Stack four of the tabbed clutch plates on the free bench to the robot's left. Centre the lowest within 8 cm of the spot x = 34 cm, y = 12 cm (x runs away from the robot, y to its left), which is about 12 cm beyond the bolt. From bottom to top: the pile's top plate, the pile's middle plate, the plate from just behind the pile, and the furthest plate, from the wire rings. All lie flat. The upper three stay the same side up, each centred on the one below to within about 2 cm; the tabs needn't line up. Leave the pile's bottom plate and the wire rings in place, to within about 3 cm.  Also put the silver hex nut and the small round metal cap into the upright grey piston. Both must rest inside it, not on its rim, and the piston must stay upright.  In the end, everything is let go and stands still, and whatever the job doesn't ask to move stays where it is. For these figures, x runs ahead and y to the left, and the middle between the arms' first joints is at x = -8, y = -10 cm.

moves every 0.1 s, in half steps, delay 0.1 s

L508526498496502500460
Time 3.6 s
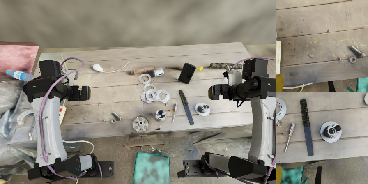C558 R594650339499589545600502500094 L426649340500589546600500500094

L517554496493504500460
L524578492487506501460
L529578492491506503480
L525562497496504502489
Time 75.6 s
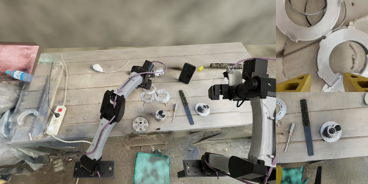C558 R594650339499589545600502500094 L508716396512594533596498471034

L499476513511494502500
L497478512511494502500
L495476511511494502500
L495476511509494504500
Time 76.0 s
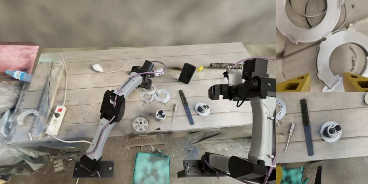C558 R594650339499589545600502500094 L508716396512593533596498471034

L496474509509494504500
L495472511511494502500
L498472511511494502500
L498472511509494501500
L498470511509494501500
L498470511509494501500
L498470511511494502500
L496490514511494502500
L496506517511494502500
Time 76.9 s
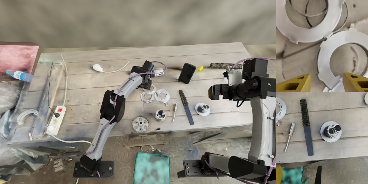C558 R594650339499589545600502500094 L508717396512593534596498472034

L496516517508494503500
L497514519509496501500
L499512521511496502500
L497520515508496503500
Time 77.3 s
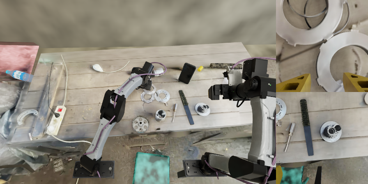C558 R594650339499589545600502500094 L508719397513593535596498472034

L498522511505496503500
L498524511505496503500
L496526509504496505500
L496530507504496505500
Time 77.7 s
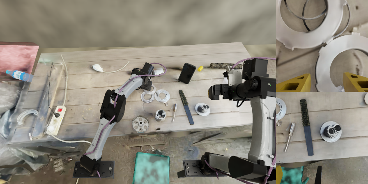C558 R594650339499589545600502500094 L508721398513592536596497471034

L496530507504496505500
L496524507504496505500
L496516509504496505500
L496510509504496505500
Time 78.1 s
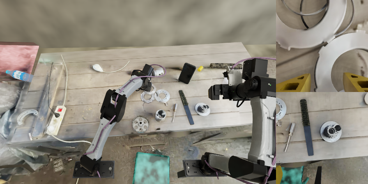C558 R594650339499589545600502500094 L508723397513592536596498471034

L496510507504496505500
L497508508504496505500
L497506508504496505500
L495506508504496505500
L495506508504496505500
L495506508504496505500
L496506507504496505500
L496506507504496505500
L496506507504496505500
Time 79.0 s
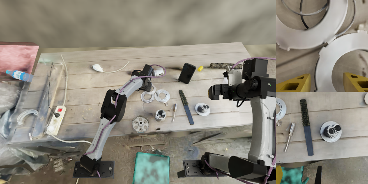C558 R594650339499589545600502500094 L508724398513592536596498472034

L496504507504496505500
L496506507502496504500
L496506507502496504465
L496504507503496502465
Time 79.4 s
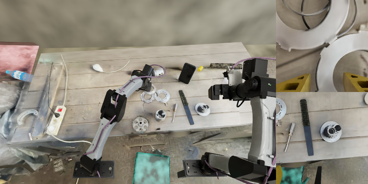C558 R594650339499589545600502500094 L508724398512592536596499472027

L498506506503496502481
L498506506502496504481
L497506505502496504481
L497480505
L497456505
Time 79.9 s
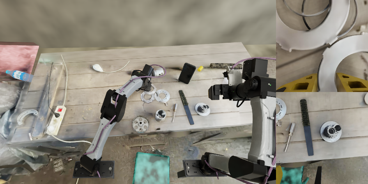C558 R594650339499589545600502500094 L508724398512592536596499472019

L493414503502496504490
L491378503503494502490
L454378487503490502490
L417392466501488503490
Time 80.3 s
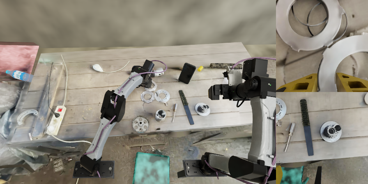C558 R594650339499589545600502500094 L509713399513592538596498472019

L391432451497486505490
L390434465504486500490
L405436482514488497490
L441444495517494496490
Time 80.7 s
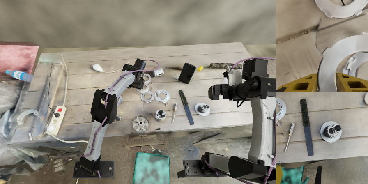C558 R594650339499589545600502500094 L492709390506595531598500479019

L448448495518498495490
L444452495518498495490
L428454482515496495490
L438446496517496496490
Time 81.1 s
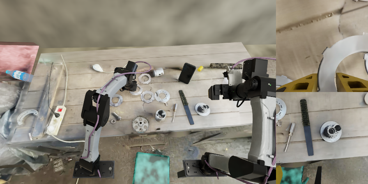C558 R594650339499589545600502500094 L482709385505595531598500482019

L439444499519496496490
L438450493518498497490
L426458481516496498490
L440456490514498497490
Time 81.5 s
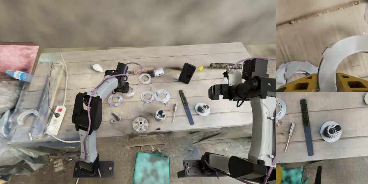C558 R594650339499589545600502500094 L470707382505594533599500486019

L439458492516496498490
L437462490516498498490
L428470479513498499490
L439468487513498499490
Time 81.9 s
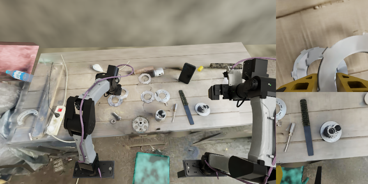C558 R594650339499589545600502500094 L459707377504594533599500489019

L454490497516498498490
L472510503516500498490
L477524502514500500490
L484516506514500500490
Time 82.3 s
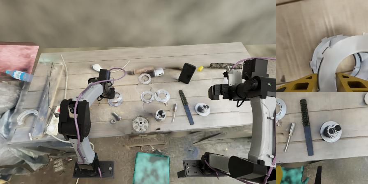C558 R594650339499589545600502500094 L450711373503594533600500492019

L486506517516498498490
L493502522516500498490
L498502522514500500490
L501506517512500500490
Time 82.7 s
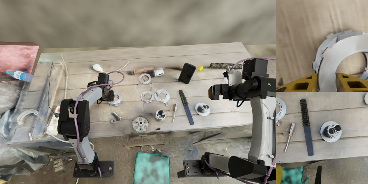C558 R594650339499589545600502500094 L448716373503593535600500493019

L500510514509500501490
L500514512506500502490
L499514509
L499514509
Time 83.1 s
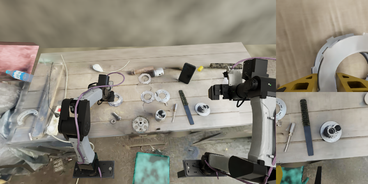C558 R594650339499589545600502500094 L448718374503593537600499493019

L499508509
L499502509
L499498509
L499496509
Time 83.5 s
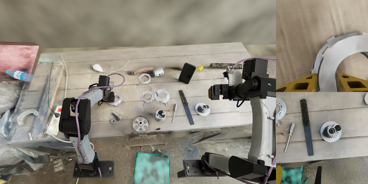C558 R594650339499589545600502500094 L448720374503593537600499493019

L498496506
L498496506
L498496506
L498496506
L500496504
L498496506
L500498504
L498498503
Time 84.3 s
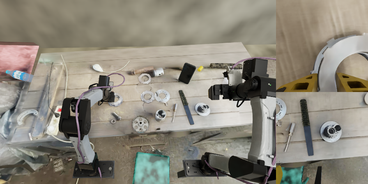C558 R594650339499589545600502500094 L449720374503592538600499493019

L498498503
hold
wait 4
L499502502
L502506501
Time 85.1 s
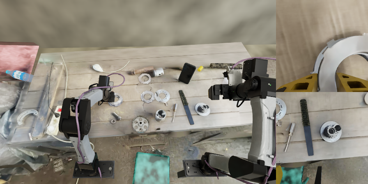C558 R594650339499589545600502500094 L449720375503592539600500492019

L500506500
L500506500
L499504502
L502504501
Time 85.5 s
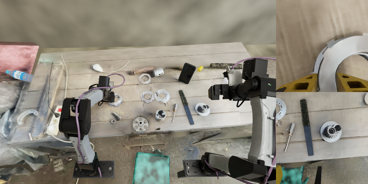C558 R594650339499589545600502500094 L449720375503592539600500492019

L500502500500500500514
L500498500500500500508
L500498500500500500507
L501496498
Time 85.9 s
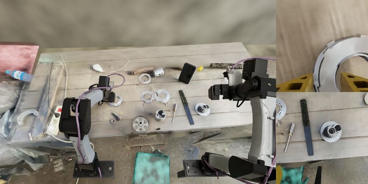C558 R594650339499589545600502500094 L449720375503592540600500492028

L501492498
L501488498
L501464498
L499440497
L505400503503500499508
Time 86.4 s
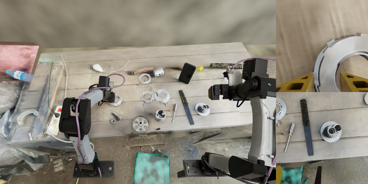C558 R594650339499589545600502500094 L449721375503592539600500492027

L510364511507498500508
L530372527513498499505
L544400535512496500500
L556438531507494500500
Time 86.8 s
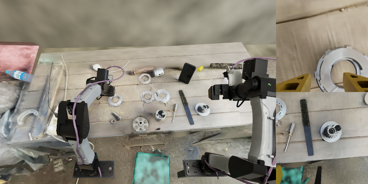C558 R594650339499589545600502500094 L449707378504591542600500492034

L561468535503492499500
L560488543503490499500
L560500551504488500500
L562500552506488502500
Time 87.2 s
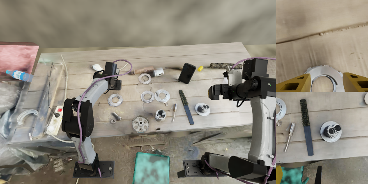C558 R594650339499589545600502500094 L460699385505588548600499491034

L563492557509488501500
L564486560510488499500
L561486561510486499500
L560490558510486499500
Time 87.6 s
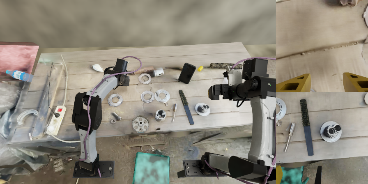C558 R594650339499589545600502500094 L472700395504586551600500493034

L560492555509488501500
L561496553509488501500
L561494553509488501500
L561496553509488501500
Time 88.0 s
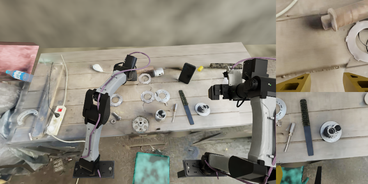C558 R594650339499589545600502500094 L484699406503582557600499496034

L560506551508488503500
L553516544508488503500
L542526534505488503500
L528524523502490504500
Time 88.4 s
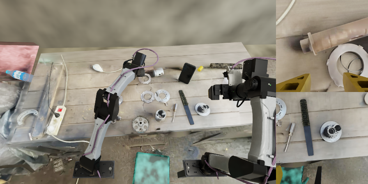C558 R594650339499589545600502500094 L495700416502578563600499498034

L512526515501490503500
L500526504501492503500
L496524500501492503500
L497526501502492501500
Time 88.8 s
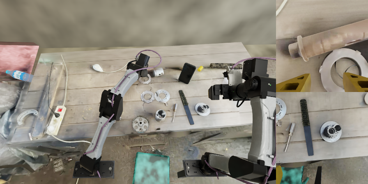C558 R594650339499589545600502500094 L498704418501578563600499500034

L499518502504494500500
L502514504504494500500
L502512504504494500500
L506502506508494498500
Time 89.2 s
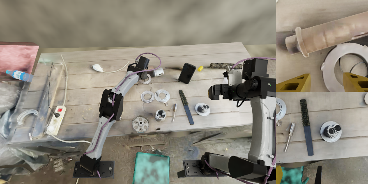C558 R594650339499589545600502500094 L498710417499579562600501501034

L504506505506496499500
L502506501
L504492505506496499500
L505492503506496499500
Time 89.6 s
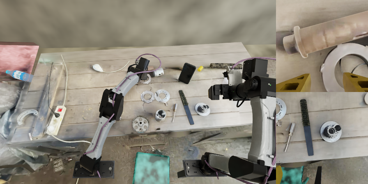C558 R594650339499589545600502500094 L498712418499578563600501501034

L503492502
L501494498
L503492499
L503492499
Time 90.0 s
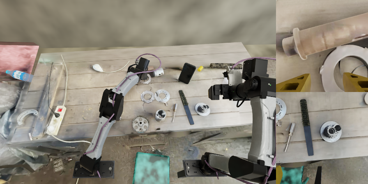C558 R594650339499589545600502500094 L498712418499577563600500501034

L502488501
L502488501
L502490501
L502488501
L503488499
L502488501
L502510501
L502528501
L502538501
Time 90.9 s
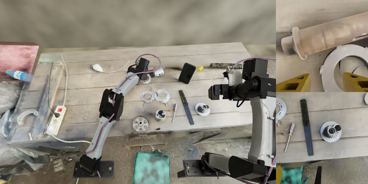C558 R594650339499589545600502500094 L498713418499577563600500501034

L502536504
L505526508506496499500
L506528506
L503532502
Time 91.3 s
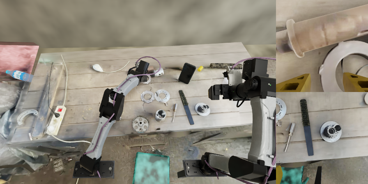C558 R594650339499589545600502500094 L498718418499577564600500501034

L502534501
L500534500
L500532500
L501530498
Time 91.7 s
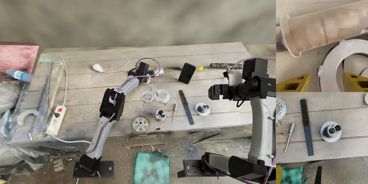C558 R594650339499589545600502500094 L498721418500577564600500501034

L501524498
L501520498
L501516498
L501514498
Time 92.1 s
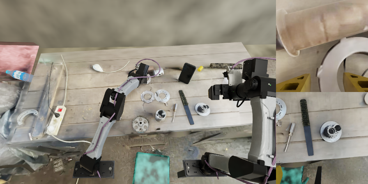C558 R594650339499589545600502500094 L498722419500576565600499501034

L501516498
L499516497
L499516497
L501514498
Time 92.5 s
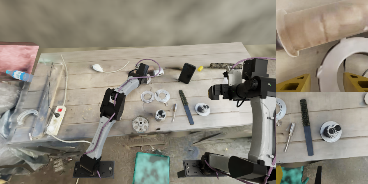C558 R594650339499589545600502500094 L498723419500576565600499501034

L499514497
L499514497
L499512497
L501514498
L499514497
L500518496
L500522496
L500522496
L500518496
L502516497
L502516497
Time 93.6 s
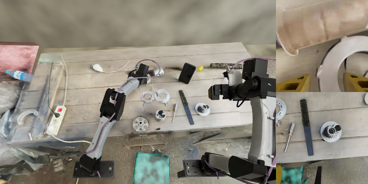C558 R594650339499589545600502500094 L498724418500576565600499501034

L499516497
L499516497
L500516496
L500516496
L500516496
L500516496
L500514496
L500516496
L500516496
L500514496
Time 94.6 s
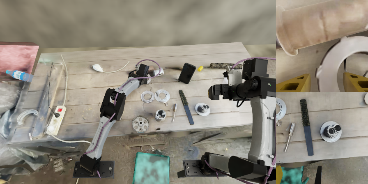C558 R594650339499589545600502500094 L498724419499576565600500502034

L499516497
L499514497497498501465
L499514497497498501465
L499516494496498502479
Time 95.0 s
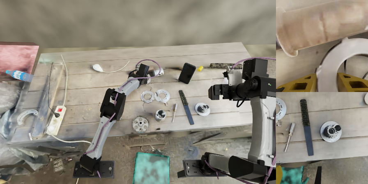C558 R594650339499589545600502500094 L498723419499576566600499502022

L499516494496498502479
L499518494496498502479
L499502483
L500486471
L495452463
L493418455495500504490
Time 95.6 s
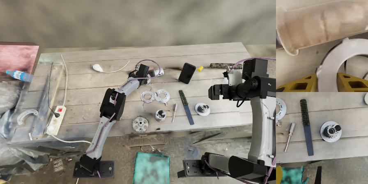C558 R594650339499589545600502500094 L498723418499575566600498503021

L481382452495498504490
L470344454502496501490
L474356474506494499490
L460382470509494497490
